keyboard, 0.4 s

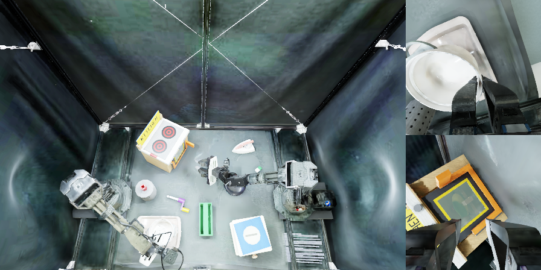R -16 1118 382, -72 45 54, -1 76 -65, 31. L -199 1149 14, 3 100 3, -41 4 -91, 2. Camera 1231, 1 90 44, 100 -1 0

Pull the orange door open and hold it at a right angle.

R> d1 r10 w26 k14 e9 l1 z5 L> w1 x2
